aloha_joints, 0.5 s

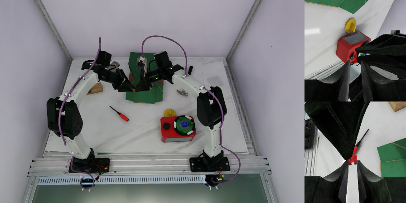R joints 30 116 98 -24 -58 -15, 350 64 206, -10 93 -35, 93 -4 -37, 17. L joints -14 100 87 -49 38 -46, 348 93 211, 21 -68 -70, 28 -64 71, 20. Camera -184 -6 960, 51 -1 -86, -1 -100 0
[-0.245, 1.750, 1.525, -0.855, 0.660, -0.794, 0.24, 0.530, 2.019, 1.704, -0.421, -1.013, -0.254, 0.20]

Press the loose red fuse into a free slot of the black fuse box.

[-0.253, 1.754, 1.503, -0.815, 0.646, -0.803, 0.24, 0.530, 2.019, 1.704, -0.421, -1.013, -0.253, 0.12]
